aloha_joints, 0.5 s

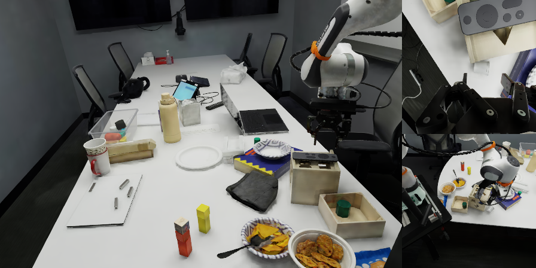R joints -39 32 -2 -116 9 140 21, 426 -364 143, -5 16 -99, 95 30 0, 67. Camera 86 540 625, 68 -61 -42, -70 -71 -8
[-0.686, 0.554, -0.043, -2.024, 0.154, 2.438, 0.372, 0.77]

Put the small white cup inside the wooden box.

[-0.690, 0.694, -0.035, -1.933, 0.190, 2.472, 0.401, 0.77]
